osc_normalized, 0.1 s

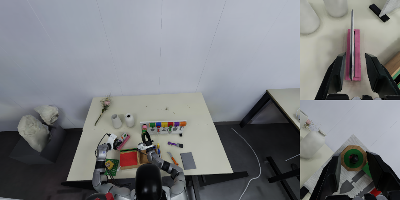R 396 34 179, 91 30 28, 1 -70 71, 37. L 387 240 88, 62 -45 -64, -57 -82 1, 31. Camera -54 -19 1076, 65 0 -76, -4 -100 -3

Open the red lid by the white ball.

[-0.007, -0.001, 0.001, 0.000, 0.000, 0.000, 1.00, -0.042, 0.022, 0.086, 0.004, -0.001, 0.002, 0.22]
